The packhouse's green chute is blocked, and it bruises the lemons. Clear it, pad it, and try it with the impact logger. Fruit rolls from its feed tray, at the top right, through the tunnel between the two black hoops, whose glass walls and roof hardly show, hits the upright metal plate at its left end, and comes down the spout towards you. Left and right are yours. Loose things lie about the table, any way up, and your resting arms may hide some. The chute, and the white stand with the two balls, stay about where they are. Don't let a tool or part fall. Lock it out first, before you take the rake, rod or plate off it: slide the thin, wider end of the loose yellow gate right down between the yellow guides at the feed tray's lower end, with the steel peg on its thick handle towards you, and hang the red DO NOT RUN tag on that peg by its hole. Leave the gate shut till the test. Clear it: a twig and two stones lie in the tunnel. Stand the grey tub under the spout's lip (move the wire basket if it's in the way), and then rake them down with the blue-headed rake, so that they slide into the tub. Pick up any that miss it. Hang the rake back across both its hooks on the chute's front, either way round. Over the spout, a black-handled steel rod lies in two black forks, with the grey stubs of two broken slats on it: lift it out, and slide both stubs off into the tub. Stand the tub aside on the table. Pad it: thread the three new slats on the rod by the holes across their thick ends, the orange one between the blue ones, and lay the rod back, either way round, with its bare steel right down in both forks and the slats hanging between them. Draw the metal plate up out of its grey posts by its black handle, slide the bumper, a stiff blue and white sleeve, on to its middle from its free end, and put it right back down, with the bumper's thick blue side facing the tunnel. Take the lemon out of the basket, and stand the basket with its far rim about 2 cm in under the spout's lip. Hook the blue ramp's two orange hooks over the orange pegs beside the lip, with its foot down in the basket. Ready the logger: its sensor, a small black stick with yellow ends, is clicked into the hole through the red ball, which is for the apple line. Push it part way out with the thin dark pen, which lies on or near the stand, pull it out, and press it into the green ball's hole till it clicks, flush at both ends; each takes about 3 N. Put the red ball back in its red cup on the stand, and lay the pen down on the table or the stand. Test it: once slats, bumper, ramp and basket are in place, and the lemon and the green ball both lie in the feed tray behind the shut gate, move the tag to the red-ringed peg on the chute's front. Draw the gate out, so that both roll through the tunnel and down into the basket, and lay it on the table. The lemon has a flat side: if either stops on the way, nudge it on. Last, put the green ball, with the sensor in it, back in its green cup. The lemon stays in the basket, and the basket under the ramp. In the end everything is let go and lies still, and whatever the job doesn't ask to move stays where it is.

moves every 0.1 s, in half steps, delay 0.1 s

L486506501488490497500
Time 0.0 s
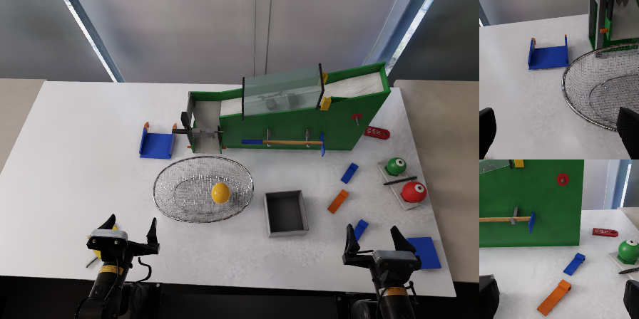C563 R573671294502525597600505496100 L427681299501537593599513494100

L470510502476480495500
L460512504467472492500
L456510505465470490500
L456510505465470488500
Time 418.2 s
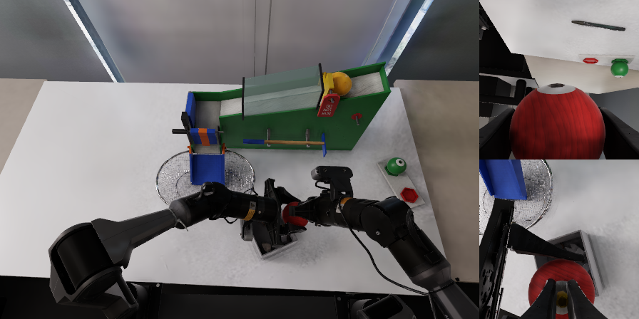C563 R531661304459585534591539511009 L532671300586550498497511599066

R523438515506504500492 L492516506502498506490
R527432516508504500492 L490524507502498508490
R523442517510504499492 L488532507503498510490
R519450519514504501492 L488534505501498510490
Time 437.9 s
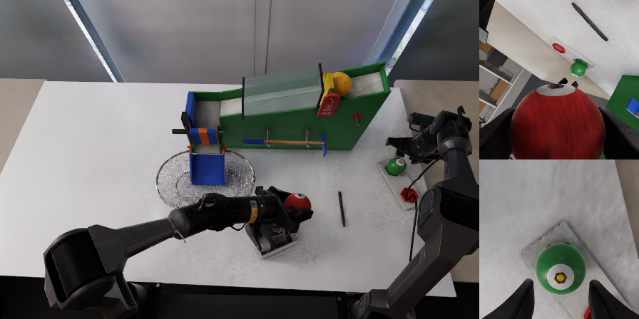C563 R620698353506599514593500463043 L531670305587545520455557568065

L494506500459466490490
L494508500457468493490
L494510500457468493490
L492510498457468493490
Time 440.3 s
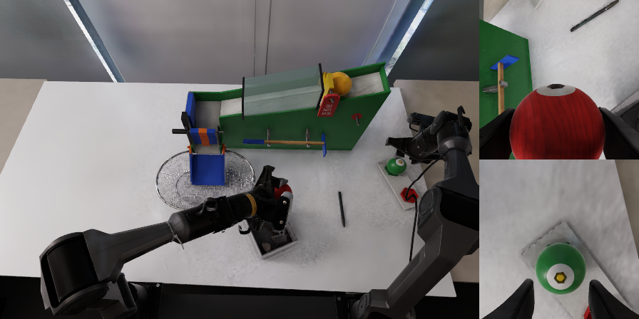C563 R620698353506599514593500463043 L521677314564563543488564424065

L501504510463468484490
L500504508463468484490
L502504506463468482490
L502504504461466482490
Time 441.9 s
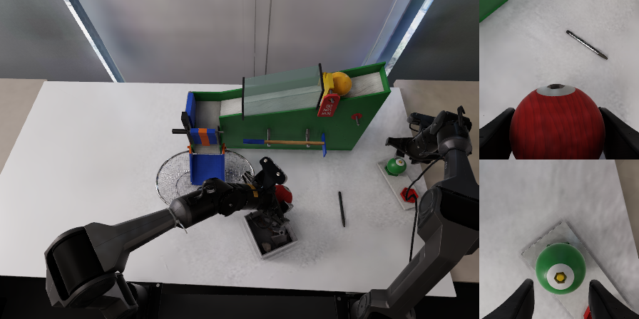C563 R620698353506599514593500463043 L522677310562574525557480420065

L506506498459472486490
L504508498457472489490
L502510498457472489490
L502512500457470491490
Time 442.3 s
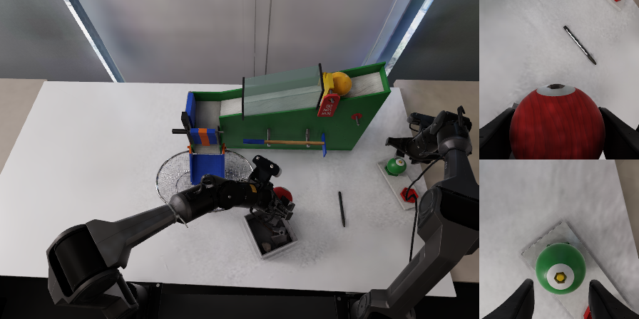C563 R620698353506599514593500463043 L522677309564575516567457440065

R471492492502494506539 L500510500463474492490
R443484481505488510539 L500510502468478494490
R422476477507482514524 L500510502472480494490
R433480486507482512505 L502508502480486495490
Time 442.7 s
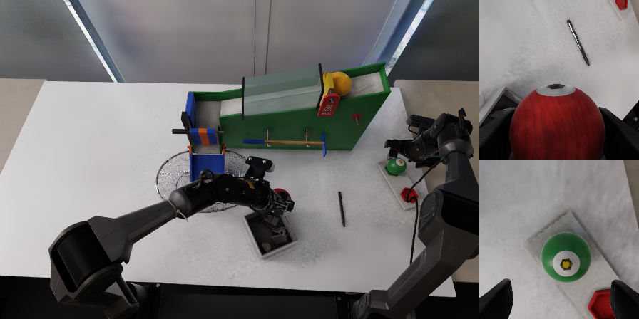C563 R615696349502599515594503466082 L522678308565576512571446456065

R429480486507480512500 L502508502480486495490
R423480483509480513500 L500510502476484497490
R412476475509478515500 L498512500472482496490
R433482484507484512500 L498512500478486497490
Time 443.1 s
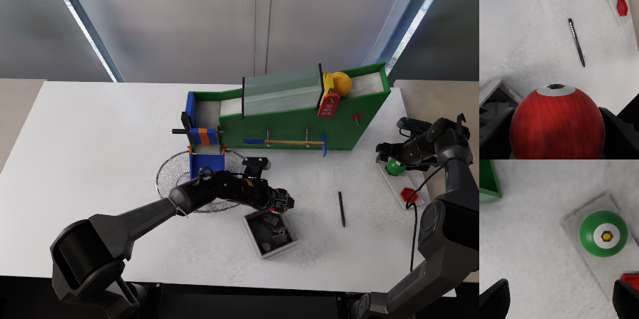C563 R604692346493598519596511475082 L522679309566575508573439469065

R431480484507482512500 L500508500480486497490
R425480480507480512500 L498510500476486497490
R414476475507478516500 L498512500472482496490
R433482484507482512500 L498512500478486497490
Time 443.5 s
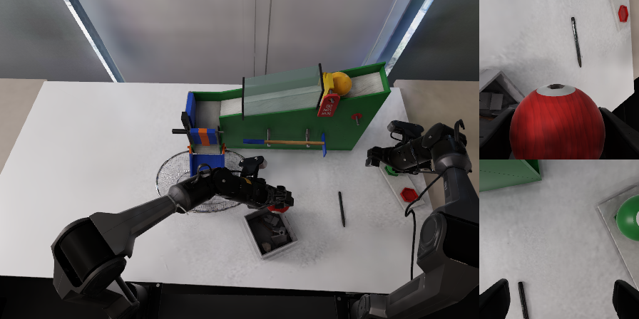C563 R592688342485596522597519485082 L522678309568574505573434483065

R431482482505482512500 L500510500478486497490
R424480476505482514500 L498512498476486495490
R414476469505478516500 L498512498472484496490
R430482476505482514500 L498512496478488497490
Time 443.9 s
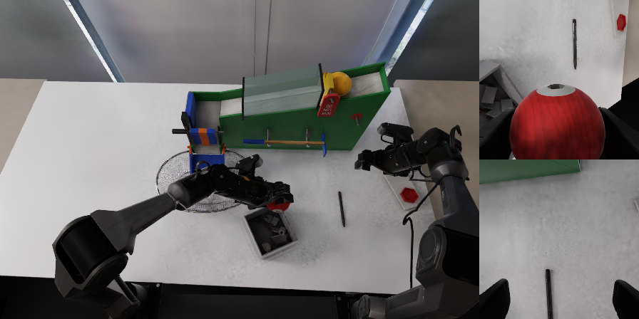C563 R583685339478594525597524492082 L522678310570572503572431495065

R428480474503482514500 L498512496476488497490
R420480471503480516500 L498512496474486496490
R410476465503476518500 L498512498470484496490
R428482472503480514500 L500512496476488497490
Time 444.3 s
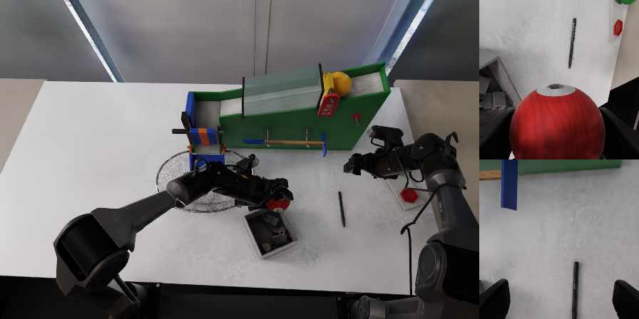C563 R572681335470592526595531501082 L522678310572570500569429509065

R428480472503480514500 L500510496476488497490
R422478469503480514500 L500508498476488495490
R412474463505478516500 L498508500472484494490
R430482470503482514500 L498510498476488497490
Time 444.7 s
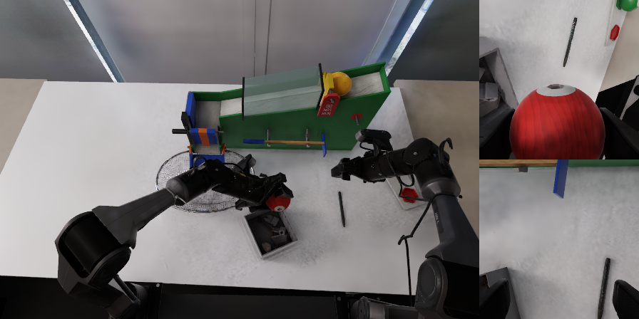C563 R562677331462589526593536510082 L522677311574567498566428522065

R430480470503480514500 L500508498476488495490
R424478468503478516500 L500506498474488496490
R414474463503476518500 L500506500470486494490
R430480470503480514500 L500508498476488495490
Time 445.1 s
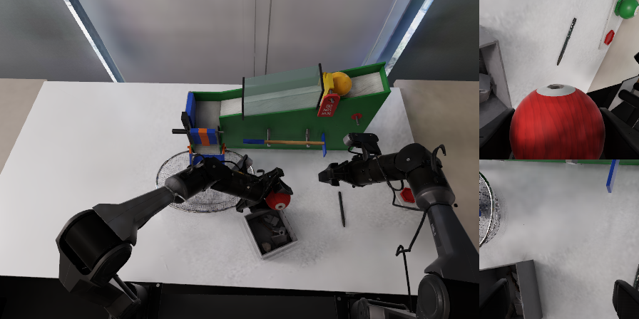C563 R551673327454585525589542519082 L522677312577564496561429536065

R430480468503482514500 L500506498476488495490
R424476466503480514500 L500504500474488494490
R414472463505478516500 L500502500469486492490
R432478472503482514500 L500504498476490495490
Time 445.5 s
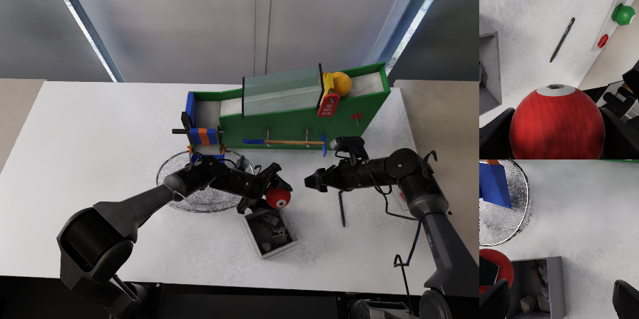C563 R540669323447581524584547528082 L522676313580560495555432548065

R438482474503484512500 L500506498478490495490
R442484475503484512500 L500506498480492495490
R444484475503484510500 L500504500480492495490
R451484477503486510500 L498506500480494495490
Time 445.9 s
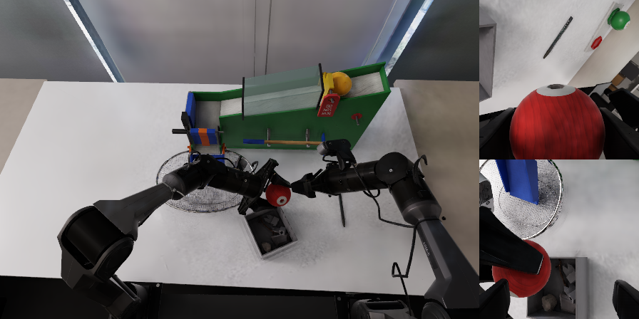C563 R532667319441578521579551535082 L522675314582557495550435557065

R459486480502488508500 L498506498482494497490
R465488484502490508500 L500506496486496497490
R469490488502490506500 L500508496488498499490
R473492490502492506500 L500508494488498499490
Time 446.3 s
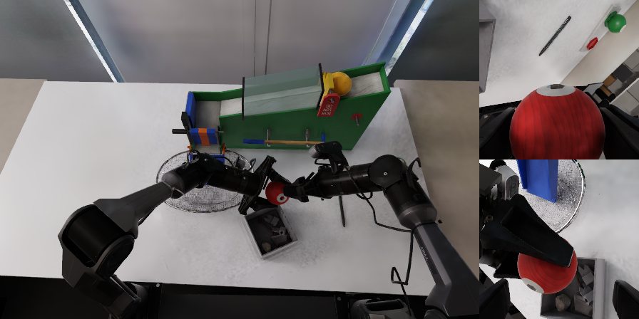C563 R527665316438576519576553539082 L522675315583555494546437562065

R480494493500494504500 L500504498482494495490
R486496497 L500500502473490492490
R490498497 L500498506469486490490
R490498499 L500502502476490493490
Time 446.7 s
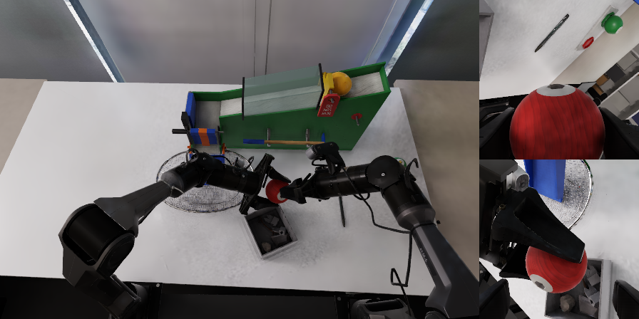C563 R526665316437575518575553540082 L522673316586551494540441570065

R490498499 L500504498484496497490
R490498499 L500508494490500499490
R492498498 L500508492494502500490
R494498500 L500508494494502500490
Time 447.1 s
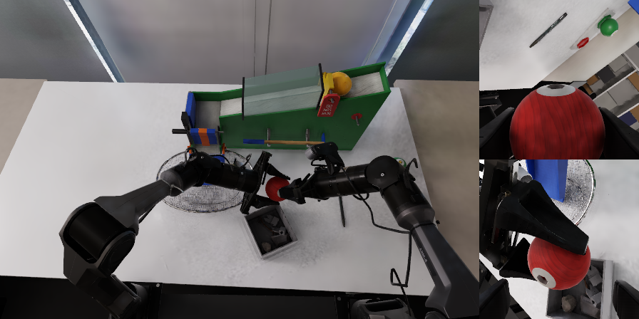C563 R525664315436575518574554540082 L522673317586550494537444574065

L500508494494502500490
L500508494
L500506496
hold
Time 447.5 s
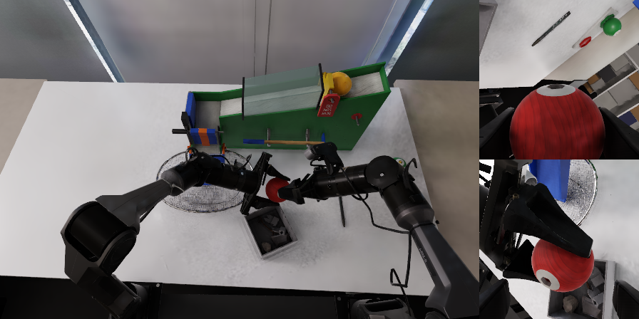C563 R524664315436575518574554541082 L522674316586550492538445575065

hold
hold
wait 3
R484518505
R473532512
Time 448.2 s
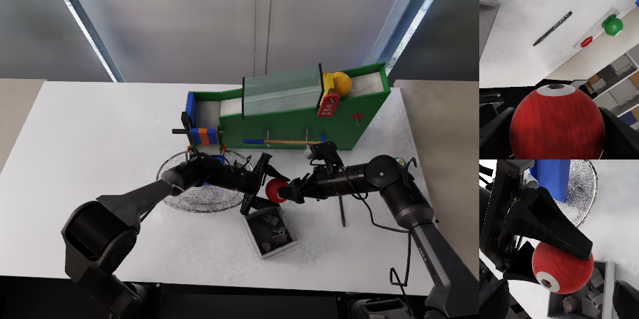C563 R524664316436575517574554541082 L522674316586550492538446575065

R469540516
R475540516
R483534511
R484528507
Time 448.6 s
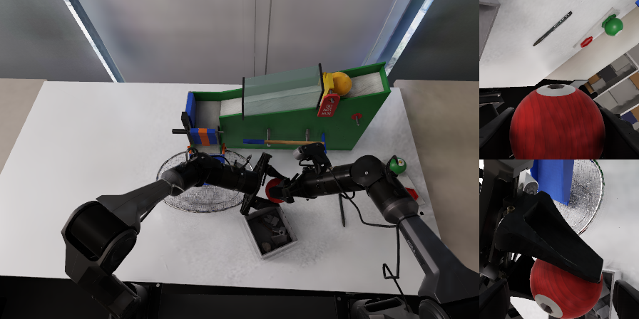C563 R518669318436574517573554542082 L522674316586550492538446575065

R488526505
R490524505
R492522504
R492522502
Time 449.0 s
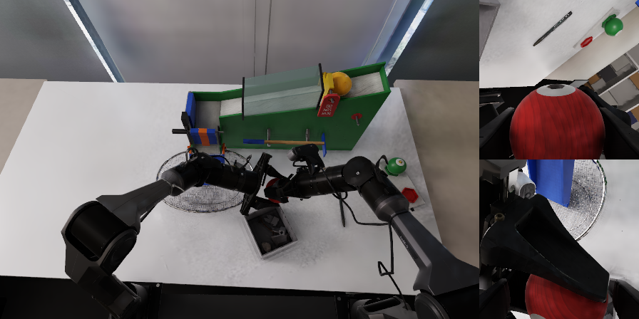C563 R516672319435574517573554542082 L522674316586550492538446575065

R492522502
R494520500
R498516500
R500512500
